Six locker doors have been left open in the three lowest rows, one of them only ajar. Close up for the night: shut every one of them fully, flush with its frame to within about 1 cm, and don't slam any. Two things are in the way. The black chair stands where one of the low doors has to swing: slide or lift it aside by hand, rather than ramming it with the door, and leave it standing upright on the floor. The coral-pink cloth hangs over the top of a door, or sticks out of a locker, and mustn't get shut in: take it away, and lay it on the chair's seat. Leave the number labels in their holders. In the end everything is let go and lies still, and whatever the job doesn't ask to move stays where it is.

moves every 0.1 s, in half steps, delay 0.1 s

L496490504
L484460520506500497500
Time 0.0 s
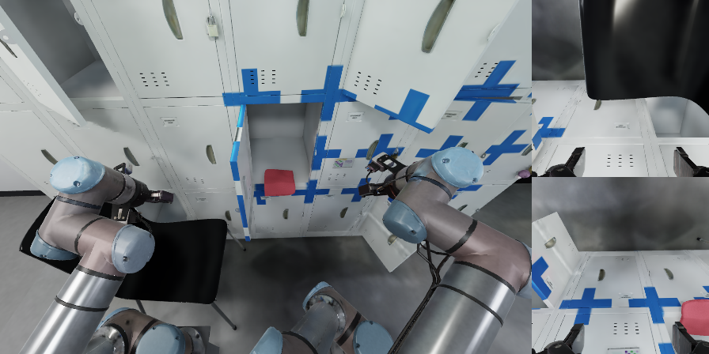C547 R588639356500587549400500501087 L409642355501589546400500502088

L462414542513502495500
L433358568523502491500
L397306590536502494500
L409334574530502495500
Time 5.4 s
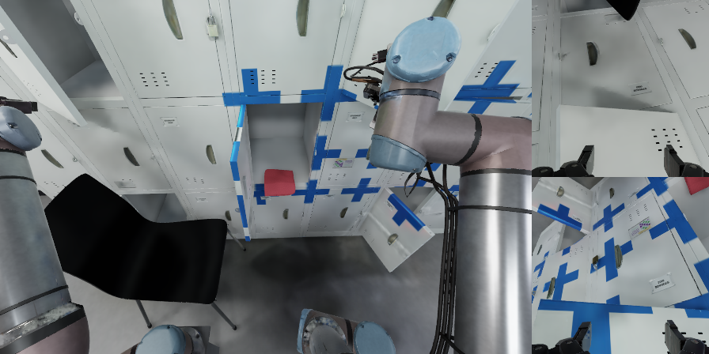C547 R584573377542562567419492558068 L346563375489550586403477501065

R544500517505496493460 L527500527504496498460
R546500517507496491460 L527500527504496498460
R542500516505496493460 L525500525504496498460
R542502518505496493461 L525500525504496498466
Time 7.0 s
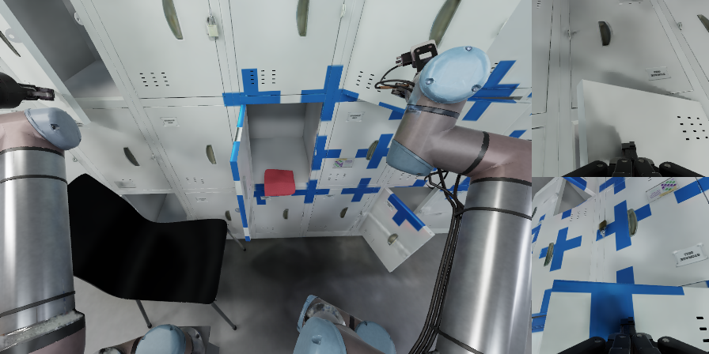C547 R604572387543549576414497551000 L357562388486547587402480495000

R542504534505496493500 L520502538
R542504534505496493500 L520502538502498498500
R537504530503496494500 L518502534
R536504532503496494500 L518502534502498498500
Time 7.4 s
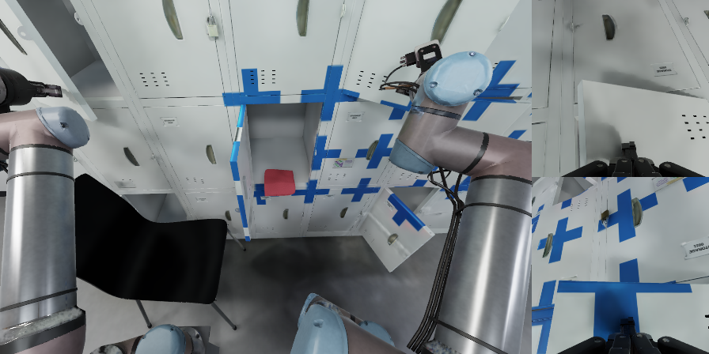C547 R609572391544545578413498550000 L359562392486546588402482494000

R534504533503498494500 L516502536
R534504535505498493500 L516502536504498498500
R536504536505498491500 L516502538
R536504538505496491500 L516502538504498498500
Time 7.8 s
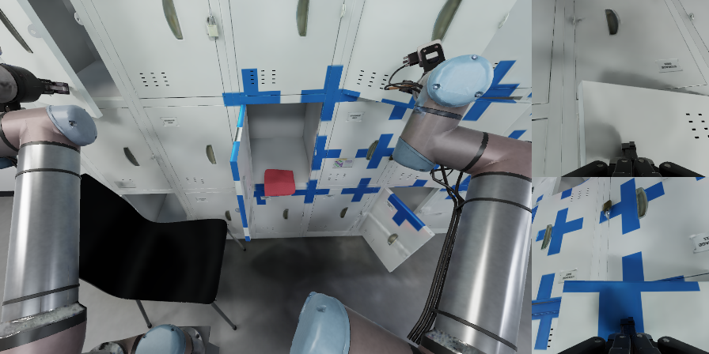C547 R612572395544543579413499549000 L361562396486545588402482493000

R536504538505496491500 L516500540
R536504538505496493500 L516500540504498498500
R532504535505496493500 L514500537
R532506537505498493500 L512500537504498498500
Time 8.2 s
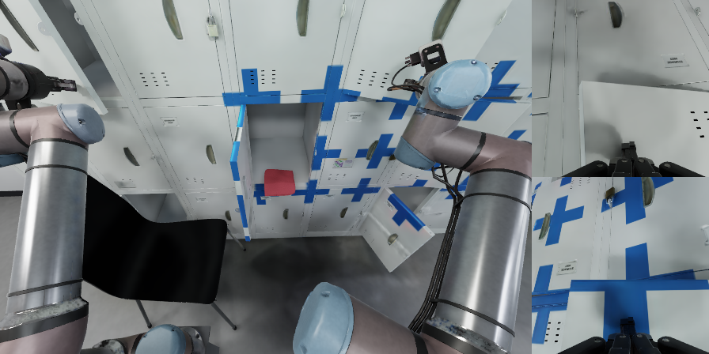C547 R616571399545539580412501548000 L363562400485544589402483492000

R530506537505498493500 L512500537
R530506539505498493500 L510500539504498498500
R529506541503496494500 L510500541504496498500
R529504543503496494500 L510500541
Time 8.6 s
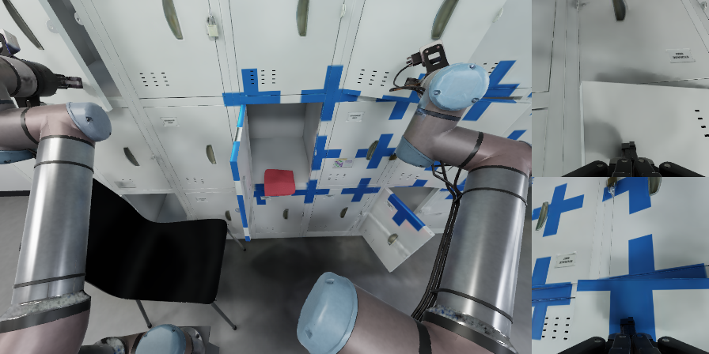C547 R620571403545536582412503547000 L364562404485543589402484491000

R529504543505496493500 L510502541
R529502541505496493500 L509502541502498498500
R526502537505498493500 L508502537
R524502536503498494500 L508502535502498498500
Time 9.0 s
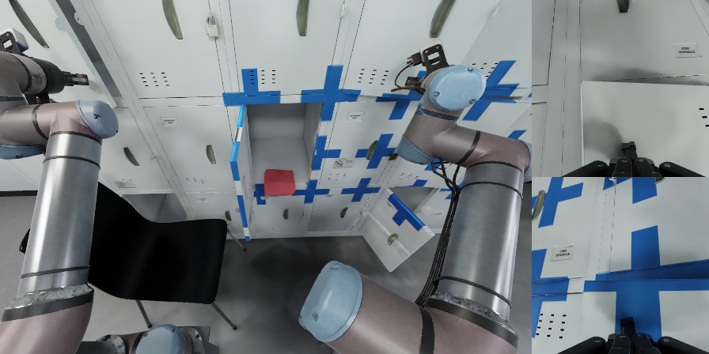C547 R623572409545533583411504546000 L365562409484542589402485489000

R520502534504498496500 L506502534
R518502534 L505502532502498498500
R516502533504498496500 L503500530
R513502529 L503500528
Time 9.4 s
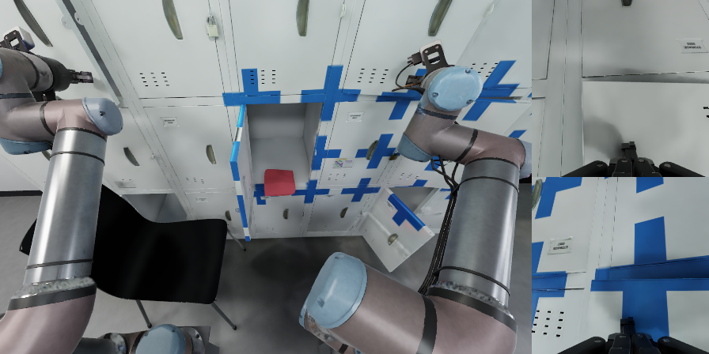C547 R626572412545531584411505546000 L366562412483542589402486488000

R511502527 L503500526502498498500
R509502525 L503502524
R508502521502498498500 L502502522
R506502519 L502502520
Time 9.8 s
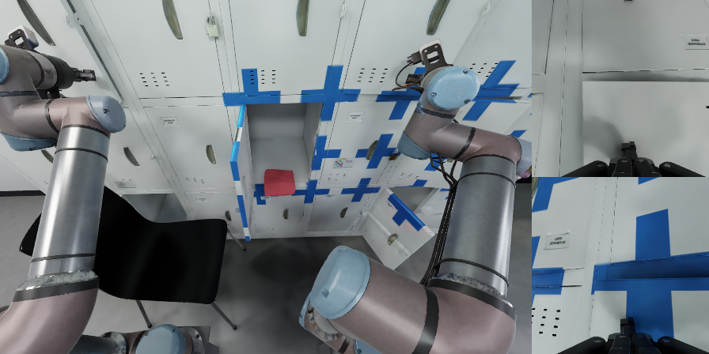C547 R627572416545529585411506545000 L366562415483541589402487488000

R506502517 L502502518
R506502517502498498500 L502502516
R506502515 L502502514
R505502513 L502502514
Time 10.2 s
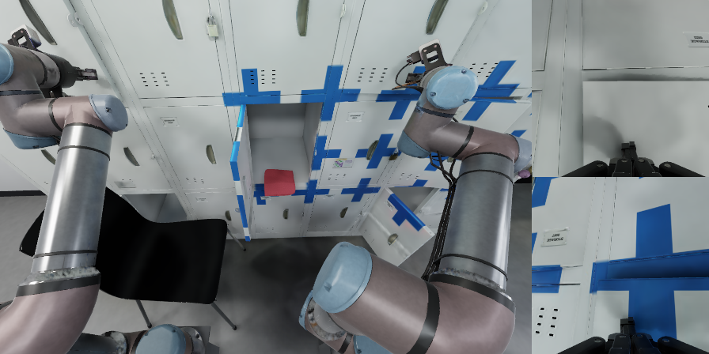C547 R628572418545528585411506545000 L366562417483541590402487487000

R503502514 L502502514502500498500
R503502512502498498500 L501502512
R501504512 L501502512
R501504510 L501500512
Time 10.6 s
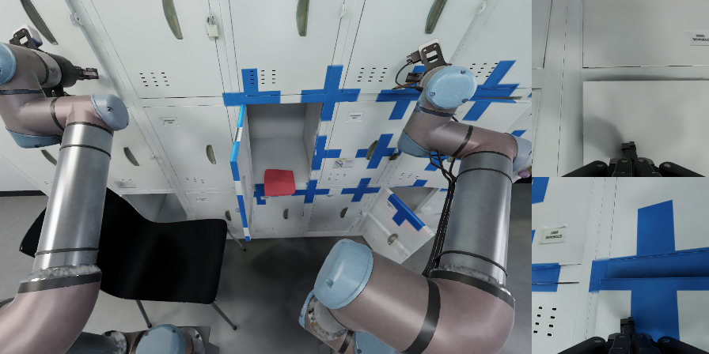C547 R629571419545527585411507545000 L366562418483541590402487487000

R501504510 L501500510
R501504510 L501500510
R503504510 L501500510
R503504510 L501502510
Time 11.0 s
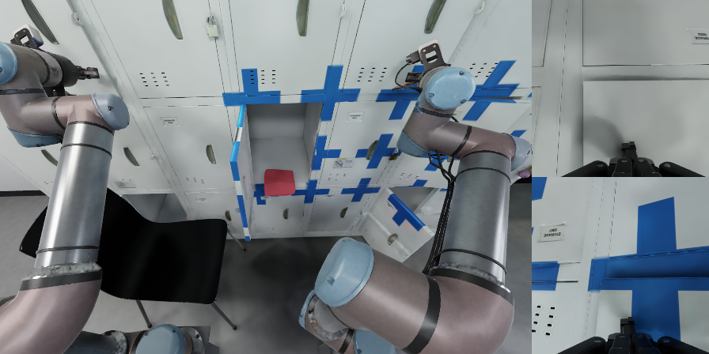C547 R629572420545527585411507545000 L366562419483541590402488487000

R503502510 L501502510
R503502510500498498500 L501502510
R503502510 L503502512
R501504510 L503502510
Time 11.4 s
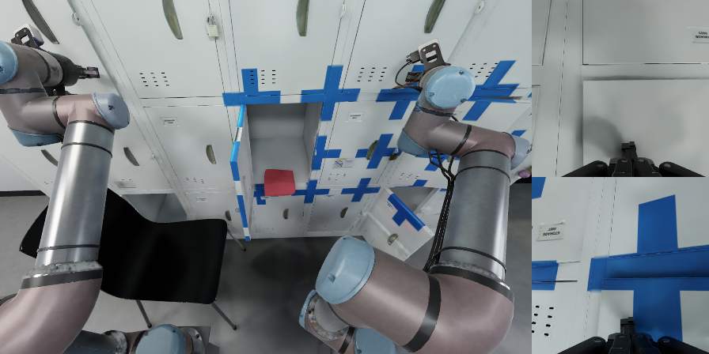C547 R629571421545526585411507544000 L366562419483541590402488487000

R501504508 L503502510
R501504506 L503502508
R498504504 L503502506
R498504502 L503502506
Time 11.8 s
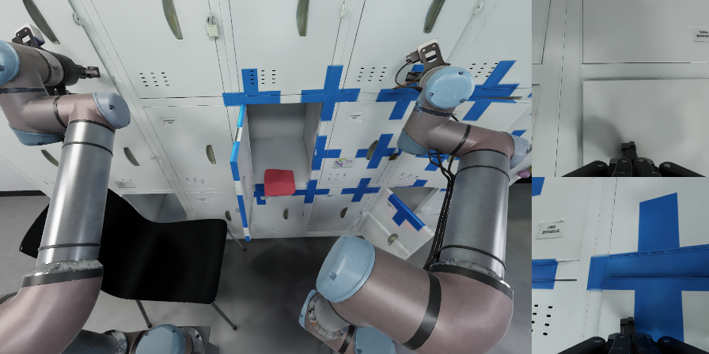C547 R630571421545526586411508544000 L366562420483541590402488487000

R498504502 L503502506
R498504502 L503502506
R498504502 L502502504
R498504502 L502502504
R498504502 L503502506
R498504502 L503502508
R498504502 L503502508
R498504502 L501502510
R498504502 L501502512
R498504502 L501502510
R498504502 L501502510
R498504502 L501502510
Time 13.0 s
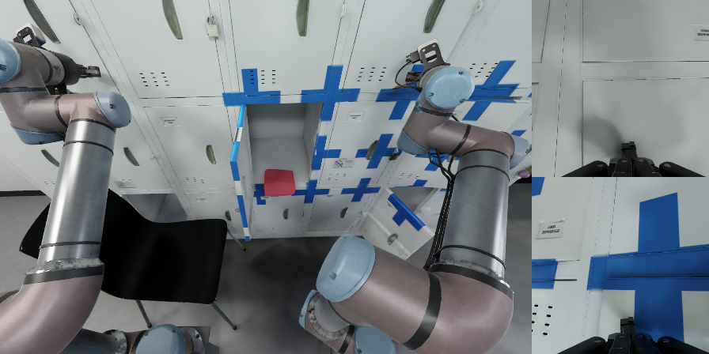C547 R630571422545526586411508544000 L366562421483541590402488487000

R498504502 L503502510
R498504502 L503502510
R498504502 L503502510
R498504502 L503502510
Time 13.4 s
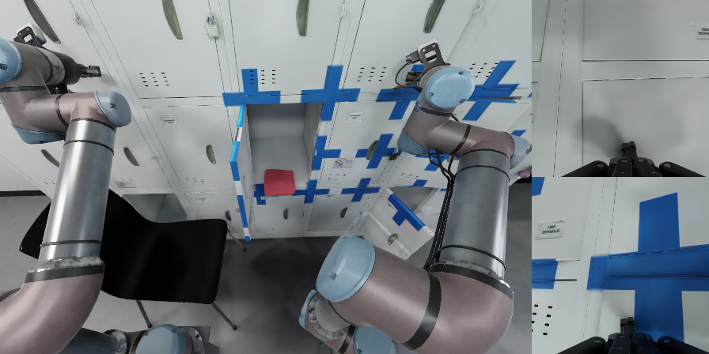C547 R630571422545526586411508544000 L366562421483541590402488487000

R498504502 L500500500
R498504502
R498504502 L500500498
R498504502 L500500496
R498504502 L499500494
R498504502 L499502494
R498504502 L497500494
R498504502 L498502496
R498504504
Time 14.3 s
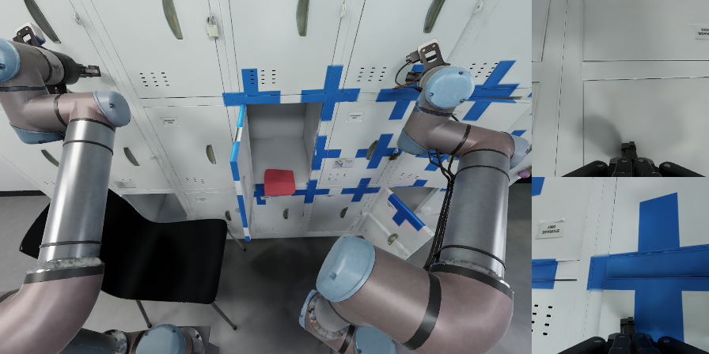C547 R630571422545526586411508544000 L366562421483541590402488487000

R499504506
R499504508
R499504508
R499504508
R499504508
R499504510
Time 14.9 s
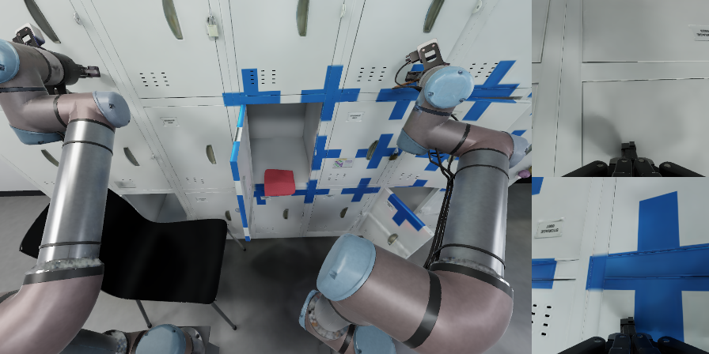C547 R630571422545526586411508544000 L366562420483541590402488487000

R499504510
R499504510
R499504510
R500500500
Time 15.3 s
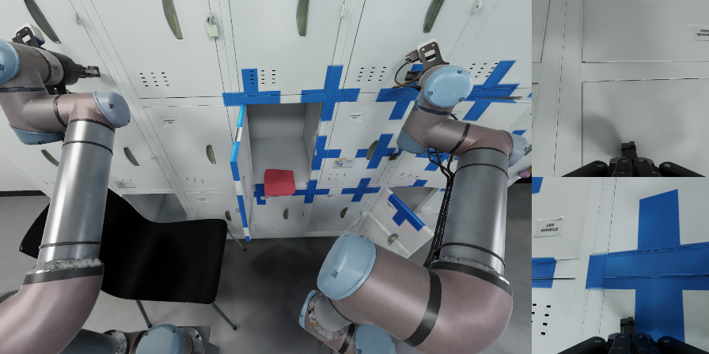C547 R630571423545526585411508545000 L366562420483541590402488487000

R500500500500500500500
R501500490
R501500488
R501500488
R501500492
R501474456500500500540 L502472462500500500540
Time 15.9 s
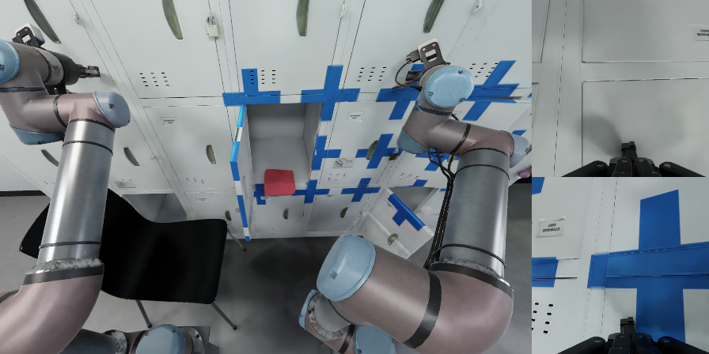C547 R630571422545526585411508545000 L366562420483541590402488487000

R501448417500500500540 L502446421500500500540
R501424381500500500540 L501420383500500500540
R501408357500500500540 L500402355500500500540
R500426385500500500540 L501420383500500500540
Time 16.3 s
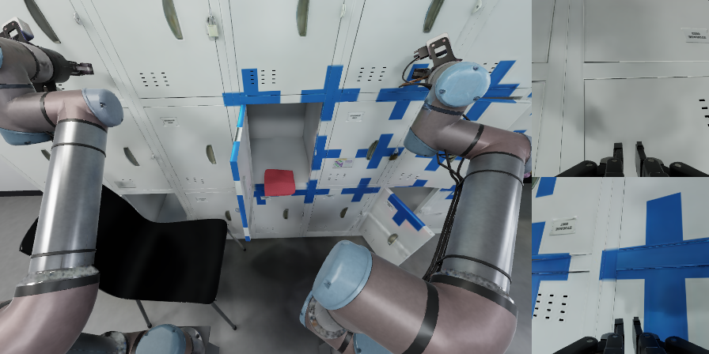C547 R630564411545525585411508545027 L366555411483541590402488487032

R499448420500500500540 L501444415500500500540
R497470454500500500540 L501468452500500500540
R497484476500500500540 L499484476500500500540
R499494490500500500539 L499492488500500500534
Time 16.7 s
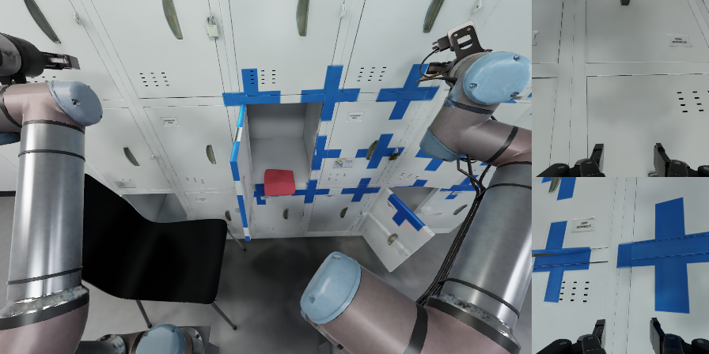C547 R630558402545526585411508545055 L366549402483541590402488487061

R500500500500500500525 L499496494500500500519
R501504506500500500511 L500498496500500500508
R501506508500500500507 L500500498500500500507
R501506510
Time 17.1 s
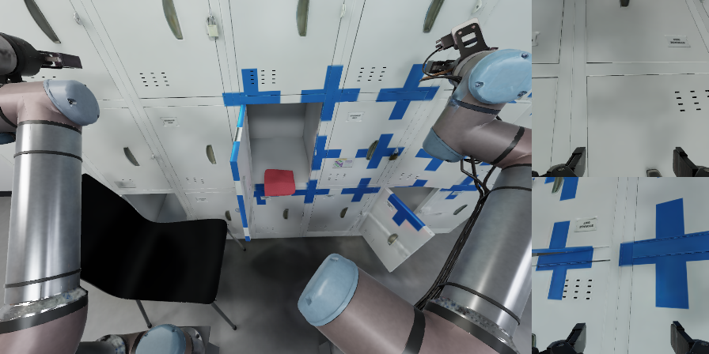C547 R630557400545526585411508545087 L366548400483541590402488487088

R501506508
R501504506
R500504504
R500502500
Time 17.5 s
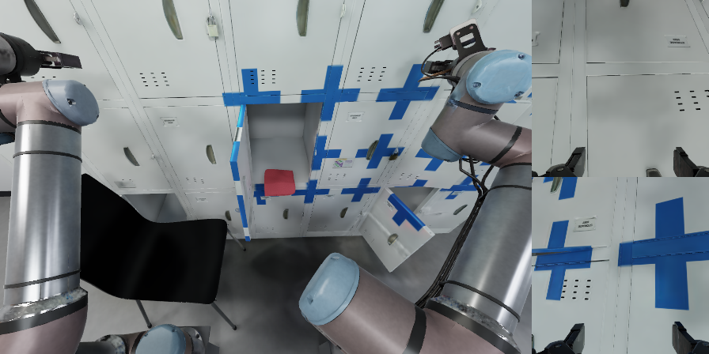C547 R630557401545525585411508545087 L366548400483541590402488487088

hold
hold
hold
hold
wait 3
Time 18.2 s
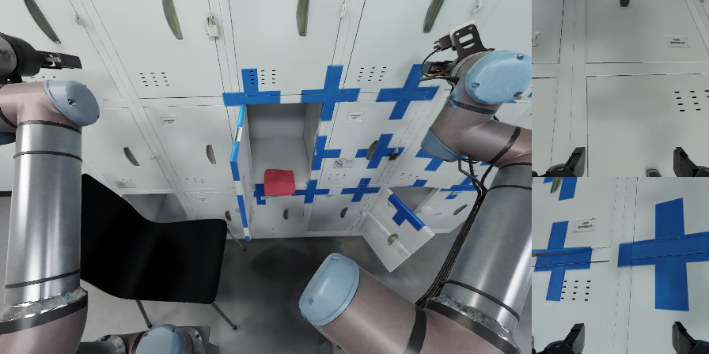C547 R630558401545526585411508545087 L366548400483541590402488487088

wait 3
L494506503498498500500
L481526506490498503500
L461558510478498504500
L435596511462498506500
L408636508448498506500
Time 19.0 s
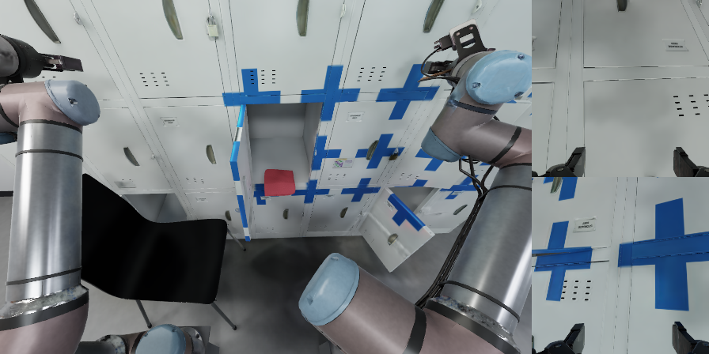C547 R630558401545526585411508545087 L364552401482544588402486487088

L383674499434498505500
L363704481422500502500
L350728456413502497500
L383680456431502495500
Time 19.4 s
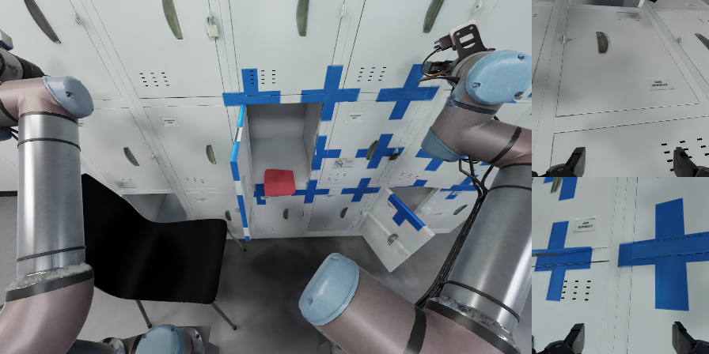C547 R630558401545526585411508545087 L351571402480565574402481491088

L380688435428504490500
L380692410426504482500
L375706383419506475500
L403662400435504477500
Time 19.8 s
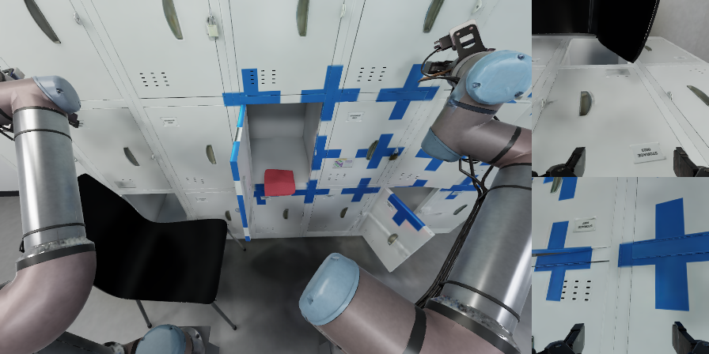C547 R630558401545526585411508545087 L336595395484585550402483498088

L407660381434506471500
L417654366438506465500
L421652348437506459500
L430644337439506452500
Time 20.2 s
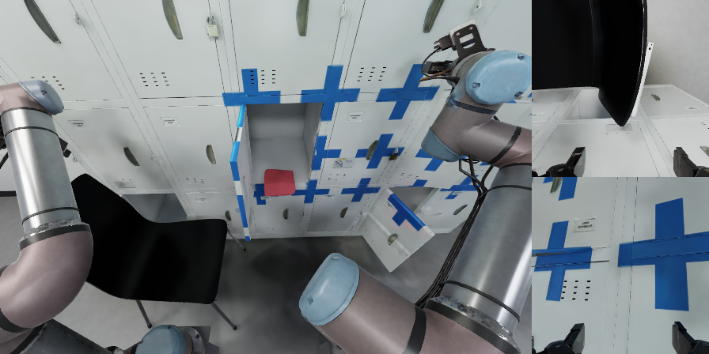C547 R630558401545526585411508545087 L324616380496597523400495504088

L444626339444506452500
L458602354453504455500
L471578378463502460500
L482552409474502469500
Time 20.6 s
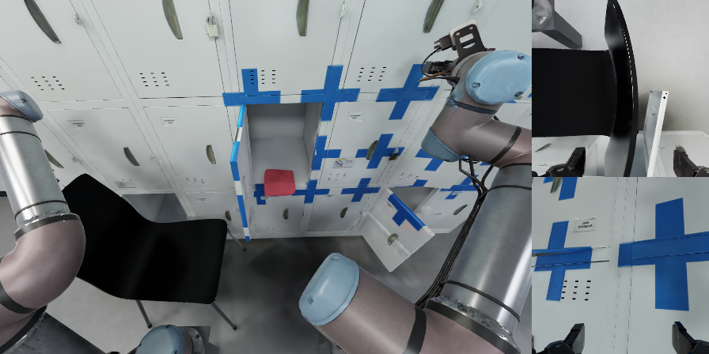C547 R630558401545526585411508545087 L316633360517598497402517505088

L490532441484500480500
L494518466491500489500
L496508482495500494500
L497504492
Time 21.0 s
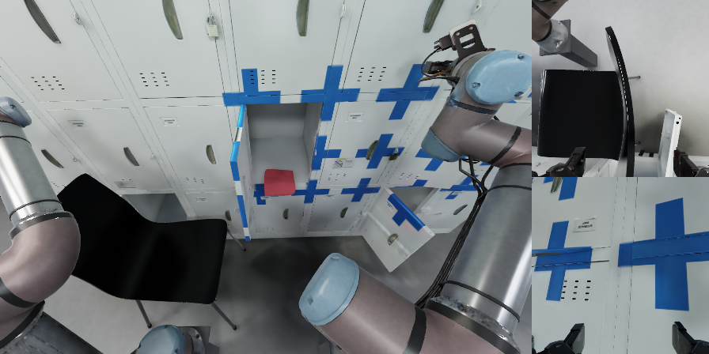C547 R630558401545526585411508545087 L315637353525596491403525503088

L498502496
hold
R502504504
R509514513502496502500
R521532526504492504500
R533554541507488507500
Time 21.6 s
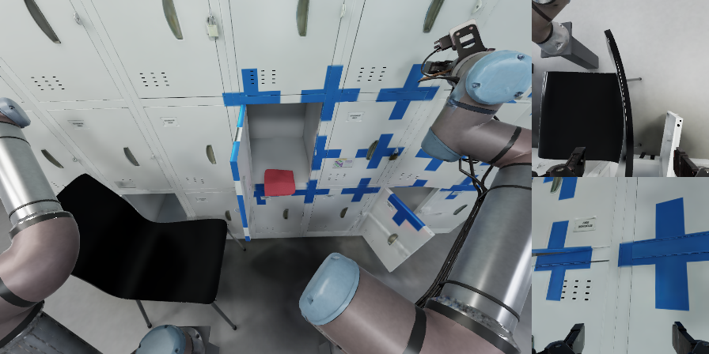C547 R631558402545525586411508544087 L314638352526596490404526503088

R548580553511484511500
R559602560513480513500
R567626561516476516500
R573648557518472516500
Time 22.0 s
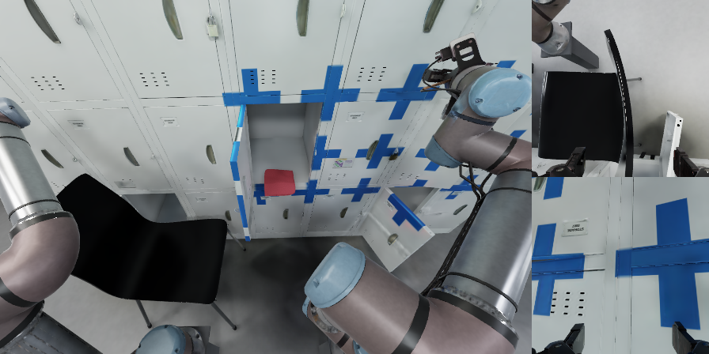C547 R636568408537523590408502538087 L314638352526596490404526503088

R571668545520468518500
R567686527522464520500
R559700506522460520500
R544712481522458520500
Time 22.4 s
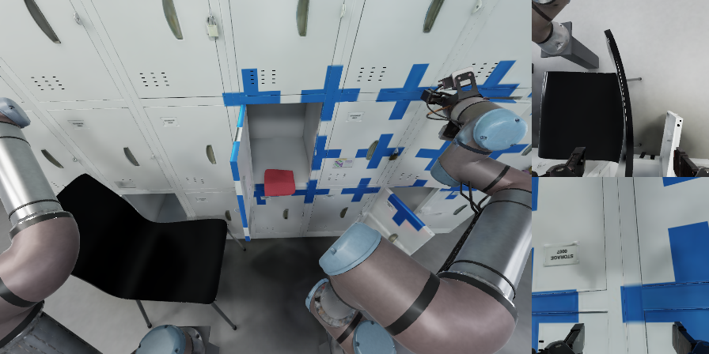C547 R644585414525518595404493527087 L314638352526596490404526503088

R527720453522454520500
R504724427522454520500
R479724402520452520500
R453722380518450518500
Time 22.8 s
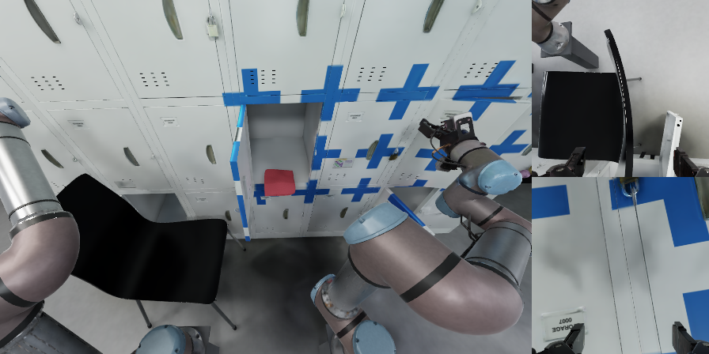C547 R648614409504509600402482505087 L314638352526596490403526503088

R427714363516450516500
R434660391511462513500
R417652382509462511500
R400644376507462511500
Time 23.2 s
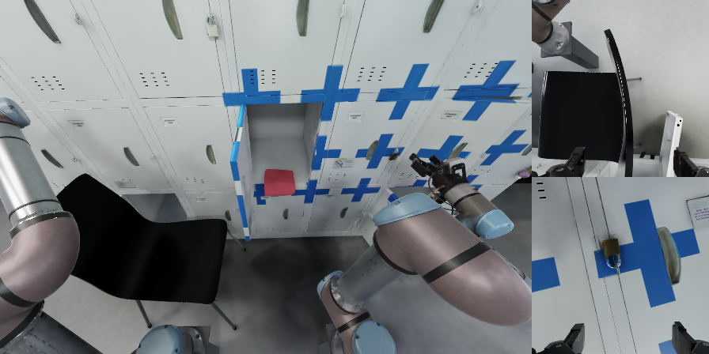C547 R642635396486502599404477487087 L314638352526596490403526503088

R381646364507460509500
R362642356505458510500
R352632357505460510500
R349618366503462508500
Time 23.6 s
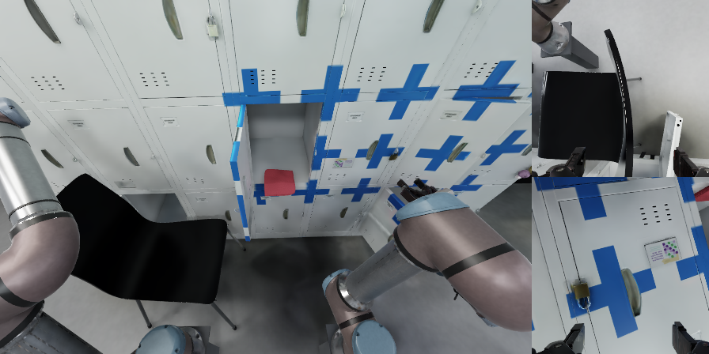C547 R627655378468498595409473469087 L314638352526596490403526503088

R354602377503464508500
R366584394501468506500
R382566410500472504500
R404550430500478504500
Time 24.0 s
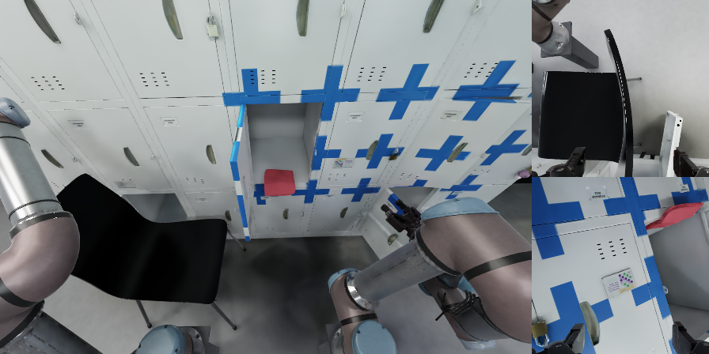C547 R610667364455496589415471456087 L314638352526596490403526503088

R430536449500484502500
R454522467500490502500
R474512481
R485506490
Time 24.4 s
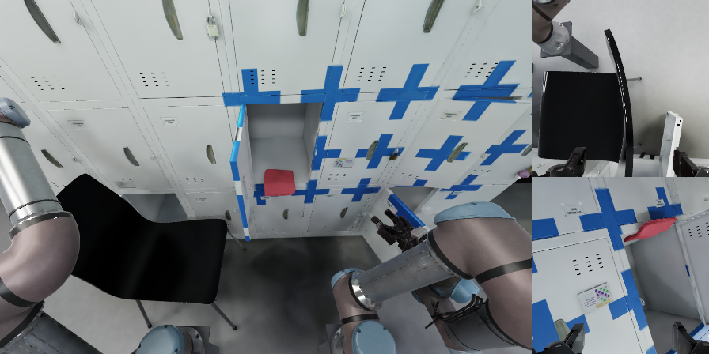C547 R602671358450496586418471451087 L314638352526596490403526503088

R493502495
R496502496
hold
hold
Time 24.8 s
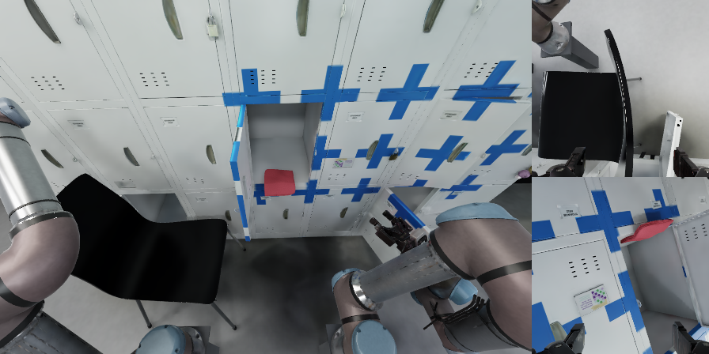C547 R601671358449496586418470450087 L314638352526596490404526503088

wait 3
R500500502
R495504507502496496500
R488508515505492489500
R477516525510484483500
R466524536517478474500
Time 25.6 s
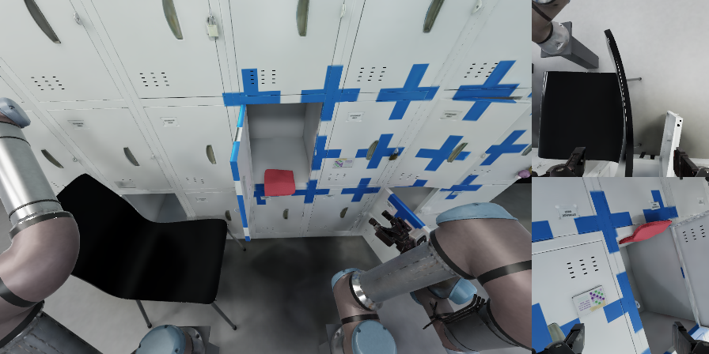C547 R600672358447496585419473448087 L314638352526596490404526503088

R451532548523470467500
R436542559528464463500
R419550569536458458500
R400560577541452455500
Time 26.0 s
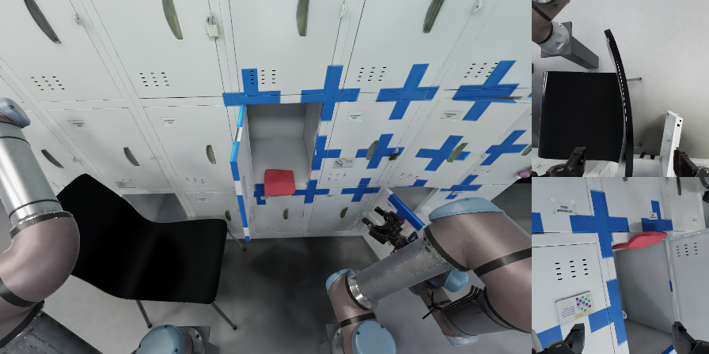C547 R594676364436496577424489436087 L314638352526596490404526503088

R380570583549448454500
R357580588555444454500
R333590589564440455500
R308600585570438456500
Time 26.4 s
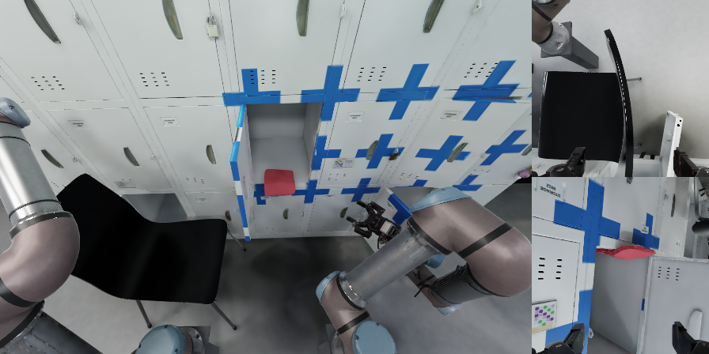C547 R581683373422496562438514423087 L314638352526596490404526503088

R283610578574434460500
R327588557559450471500
R310594545562448475500
R290600533566446479500
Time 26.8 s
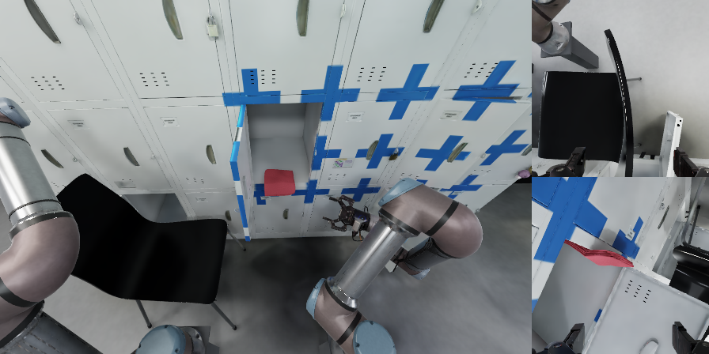C547 R559695382408496539464545418087 L314638352526596490404526503088

R257614518572442482500
R302592509559452488500
R284600493563450491500
R270608475566448495500
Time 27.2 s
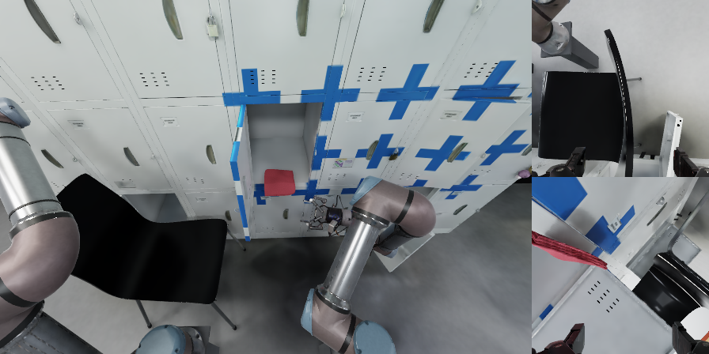C547 R530709385401496514488570430087 L314638352526596490404526503088

R314586474552460496500
R294596456556456500500
R280604435561454503500
R325584443549462505500
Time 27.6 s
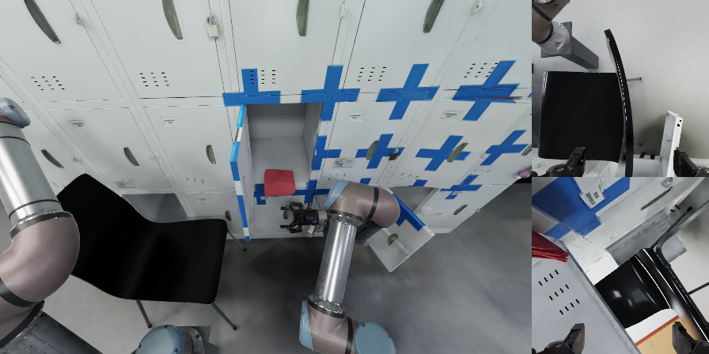C547 R509719382400497496499584445087 L314638352526596490404526503088

R311592424553458508500
R305596407553458510500
R295604387556456514500
R339582407543464511500
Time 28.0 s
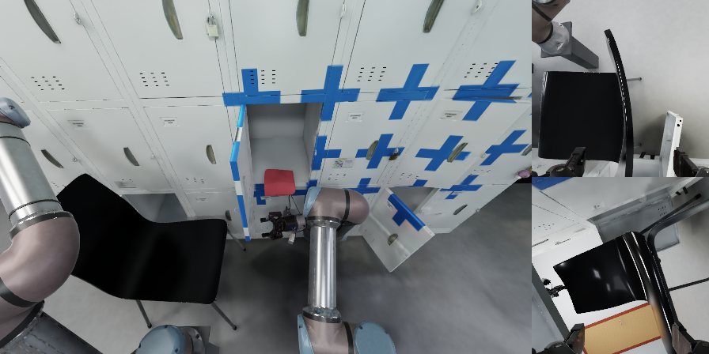C547 R485730373403497478505594466087 L314638352526596490404526503088

R346582398542466514500
R358578393540468514500
R363576388538468516500
R375570391534470516500
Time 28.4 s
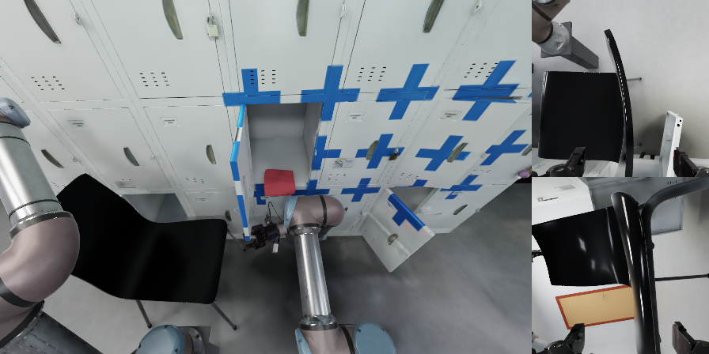C547 R464742359408497461503599487087 L314638352526596490404526503088

R397560405530474515500
R426544428521482510500
R453528453513488507500
R473516473506494503500
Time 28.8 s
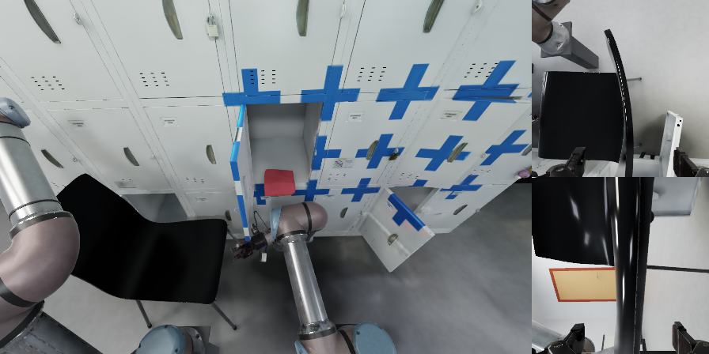C547 R453748349412497452498600498087 L314638352526596490404526503088

R485508488
R491504495
R494502499
R496502500
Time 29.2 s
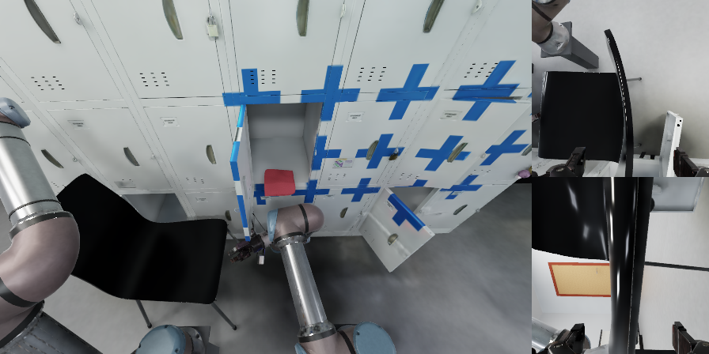C547 R451749346413497450497600499087 L314638352526596490404526503088

hold
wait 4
R490498499 L504510500
R480498500 L506520499
R472498501 L508528499
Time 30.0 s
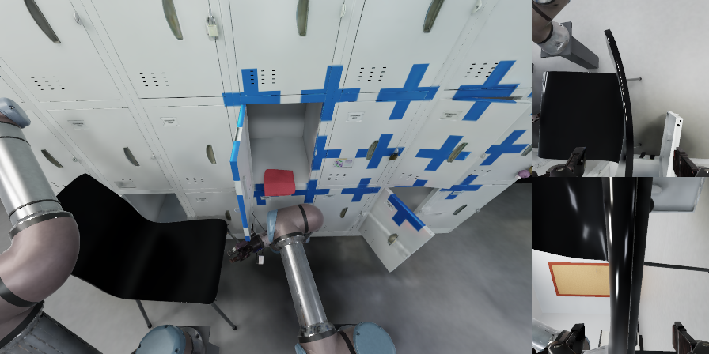C547 R450749346413497450497600500087 L315638352526596490404526503088

R468498501 L510532501
R468500501 L510532501
R470500501 L510532501
R474500501 L508526501
